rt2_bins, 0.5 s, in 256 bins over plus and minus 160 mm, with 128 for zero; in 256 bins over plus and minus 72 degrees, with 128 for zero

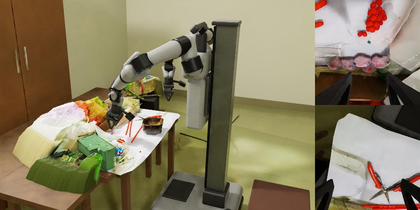R 249 -250 137, 0 0 -100, -36 93 0, 89. L 417 188 87, 22 0 -97, -4 100 -1, 45. Camera -436 1681 831, 34 -87 -34, -93 -37 0

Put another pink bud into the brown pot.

0 128 128 128 128 128 128 0 155 147 99 130 126 125 123
